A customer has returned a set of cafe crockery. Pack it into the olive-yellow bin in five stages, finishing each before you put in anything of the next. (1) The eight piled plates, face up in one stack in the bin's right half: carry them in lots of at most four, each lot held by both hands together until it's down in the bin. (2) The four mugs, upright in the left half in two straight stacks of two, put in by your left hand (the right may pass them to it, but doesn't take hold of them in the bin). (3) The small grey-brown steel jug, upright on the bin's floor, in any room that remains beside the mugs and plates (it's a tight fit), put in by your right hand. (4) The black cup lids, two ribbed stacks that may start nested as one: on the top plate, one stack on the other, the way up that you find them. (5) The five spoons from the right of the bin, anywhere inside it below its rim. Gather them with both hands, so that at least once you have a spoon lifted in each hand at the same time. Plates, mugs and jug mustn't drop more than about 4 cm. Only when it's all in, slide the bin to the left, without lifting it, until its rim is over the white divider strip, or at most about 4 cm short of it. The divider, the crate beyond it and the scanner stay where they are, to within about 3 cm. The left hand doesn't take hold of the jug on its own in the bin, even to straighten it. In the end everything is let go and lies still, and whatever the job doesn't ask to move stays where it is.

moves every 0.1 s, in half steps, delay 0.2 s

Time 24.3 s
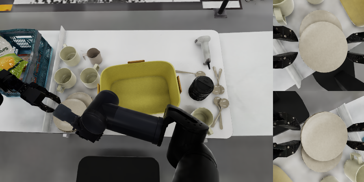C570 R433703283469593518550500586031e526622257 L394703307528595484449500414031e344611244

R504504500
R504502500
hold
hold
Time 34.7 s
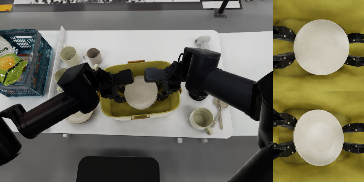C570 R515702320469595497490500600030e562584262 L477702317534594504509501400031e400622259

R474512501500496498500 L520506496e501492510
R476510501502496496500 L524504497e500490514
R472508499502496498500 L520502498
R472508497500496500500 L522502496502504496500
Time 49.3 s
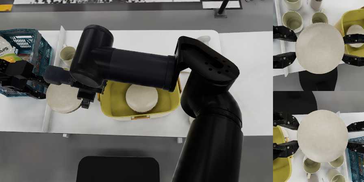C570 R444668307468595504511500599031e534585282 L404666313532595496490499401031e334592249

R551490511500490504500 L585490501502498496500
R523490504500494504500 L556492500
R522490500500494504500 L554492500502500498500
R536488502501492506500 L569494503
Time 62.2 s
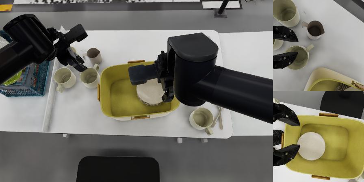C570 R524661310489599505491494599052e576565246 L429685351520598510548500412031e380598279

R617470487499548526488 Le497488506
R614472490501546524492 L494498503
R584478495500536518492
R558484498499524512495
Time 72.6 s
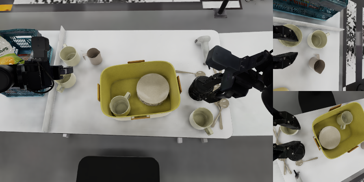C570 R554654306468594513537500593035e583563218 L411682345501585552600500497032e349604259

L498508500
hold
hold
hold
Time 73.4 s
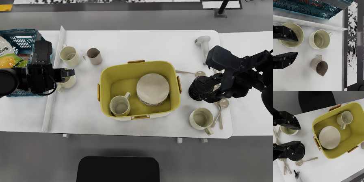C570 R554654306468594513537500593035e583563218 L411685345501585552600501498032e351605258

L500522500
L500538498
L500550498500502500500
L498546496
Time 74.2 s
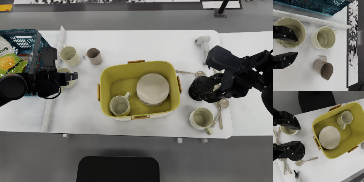C570 R554654306468594513537500593035e583563218 L411696345502585553600500496032e354609258

L498504498500498500468
L500500498500500500479
L500500498500500500494
L498500500500500500494
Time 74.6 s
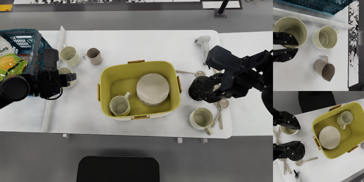C570 R554654306468594513537500593035e583563218 L411697345501585553600500497008e354609258

L498500500500500500494
L498494500
L498488500
L500462502
L500438504
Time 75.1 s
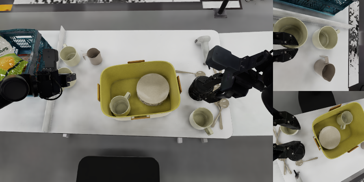C570 R554654306468594513537500593035e583563218 L411697344501585552600500497008e353608258

L503408510
L503390508
L505376512e480478502
L503374510e484480502
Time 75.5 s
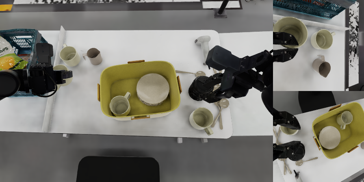C570 R554654306468594513537500593035e583563218 L410678344501586551600501497008e349604258

L519390504
L530404503504502500494
L572438492504508500494
L599464487504508498494
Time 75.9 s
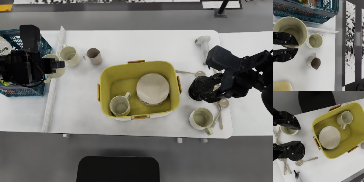C570 R554654306468594513537500593035e583563218 L413660343501586551600501497008e350602260

L620488475500510498494
L622494475500510500494
L624498475500510500494
L622498475500508500494
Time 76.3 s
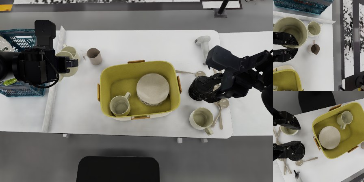C570 R554654306468594513537500593035e583563218 L436656339505585552600500490008e361605266

L622498475502508500494
L622500475502510500494
L616500475500510500494e582490529
L610498478500508500494e579480528
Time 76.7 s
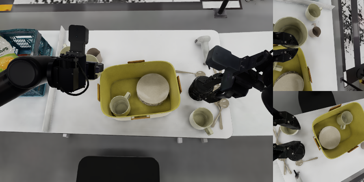C570 R554654306468594513537500593035e583563218 L461656334508585552599500484008e378607272

L579498485
L553500490500504500494
L520500500
L506496501e503486510
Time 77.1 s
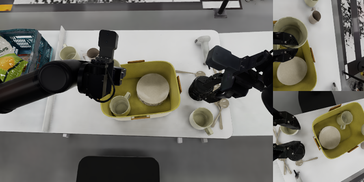C570 R554654306468594513537500593035e583563218 L479656329511585551598500480008e390606275

L500498504e497486510
L500496504
hold
hold
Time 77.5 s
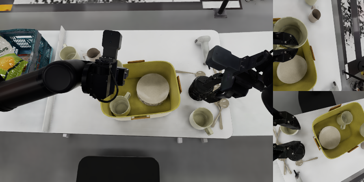C570 R554654306468594513537500593035e583563218 L480656330511585551598500479008e391605276

hold
L500506502
L500512502
L498536500
L498558498e498500500
L496580496e502504498
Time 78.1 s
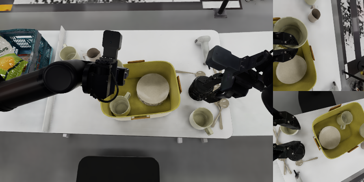C570 R554654306468594513537500593035e583563218 L480658330512585552598499479008e391605276

L494586501
L496592498
L499594494
L498588496
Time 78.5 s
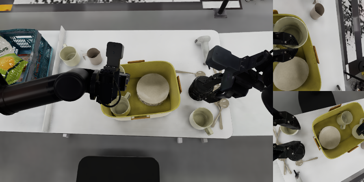C570 R554654306468594513537500593035e583563218 L480675331512585552598499479008e392607274

L496582496
L496564496
L496548496
L496534500
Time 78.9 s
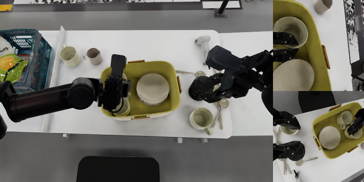C570 R554654306468594513537500593035e583563218 L480690330512585551598499479008e395611271

L496526500
L496518500
L496512500
L496508502502498502516
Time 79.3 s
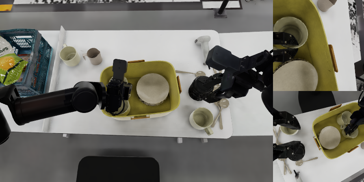C570 R554654306468594513537500593035e583563218 L480695330512585551598499479008e397613270

L494506503502498502516
L494506499500500502513
L498504498498500500505
L498504498
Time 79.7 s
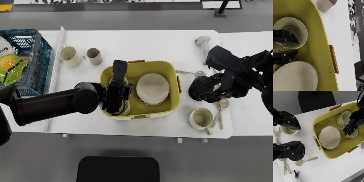C570 R554654306468594513537500593035e583563218 L480696330511585552598500480021e398613270

hold
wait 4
L500490500
L500482500
L502454502
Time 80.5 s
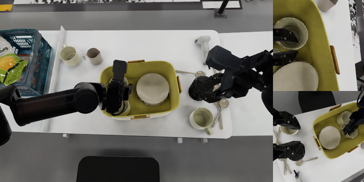C570 R554654306468594513537500593035e583563218 L479696330510585551598500480022e397613270

L502434502
L505406506
L502390504
L484398516502498498500
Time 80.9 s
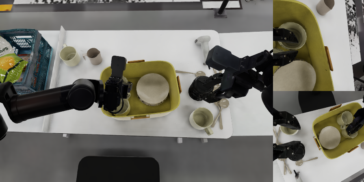C570 R554654306468594513537500593035e583563218 L479685329510586551598501480022e393610272

L465418526502494498500
L428452542500488500500
L409474550498484498500
L392488558498480500500
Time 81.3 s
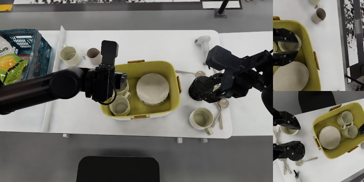C570 R554654306468594513537500593035e583563218 L471669334508586551599500484022e385605275

L392490558498480500500
L393490556498482500506
L392492558498482500506
L390492558498480498506
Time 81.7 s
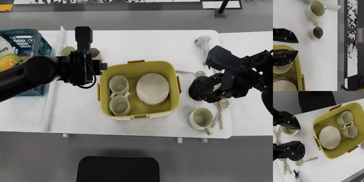C570 R554654306468594513537500593035e583563218 L448668345501587549600500498024e374602275

L390492558498480500500
L388492558498480500500
L390492558496480500500
L388492558496480500500
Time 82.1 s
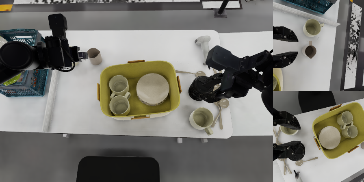C570 R554654306468594513537500593035e583563218 L425667356495588547599499512029e365598274

L388490560498480500500e486486501
L393498554498480500505e494490503
L403508549498482498505
L431532534498488500500
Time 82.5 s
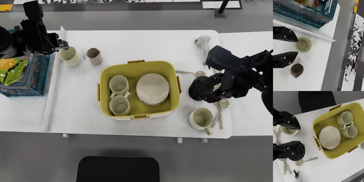C570 R554654306468594513537500593035e583563218 L403666368489589543597500525030e362594275

L456550523500492502500
L488570505
L494578499
L497562494
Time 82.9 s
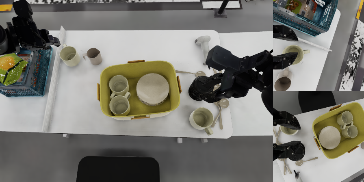C570 R554654306468594513537500593035e583563218 L393677373487590543595500531034e365595276

L498542496
L500520500
L500508498
hold
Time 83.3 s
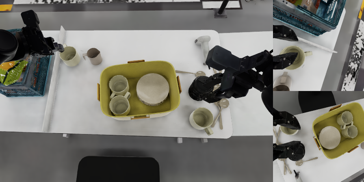C570 R554654306468594513537500593035e583563218 L393684373486590542595500531034e367597276

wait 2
R512512495502500502500 L500512502
R521526490503500506500 L500522502500498500500
R540558478501502510500 L500538500498496500495
R547578473503502514500 L500550500498498500495
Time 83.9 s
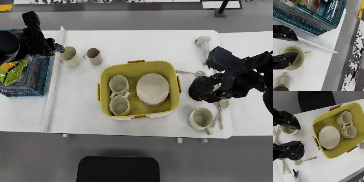C570 R556656305466593514536499593035e583563218 L393687373486590542595500532034e370598276

R541590473501502508500 L498546498
R528592481498500504500 L494536497
R509586489 L496524500
R507584489 L500518498
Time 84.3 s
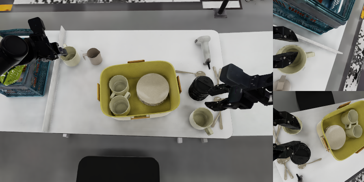C570 R562671302459589518536498593035e583565220 L393695373486590541595500532030e375599277

R501562492 L500508500500498500471
R501544492 L500504500500498500471
R504522496 L502494500500500500482
R500508496 L502488500500500500494
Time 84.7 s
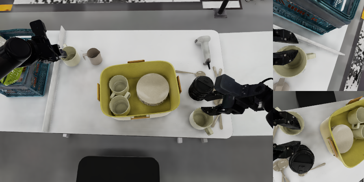C570 R563684302459590517536499593035e582568227 L393697373485590541594500533007e376600277

L502464500500500500494
L502442502500500500494
L505412506
L507390507
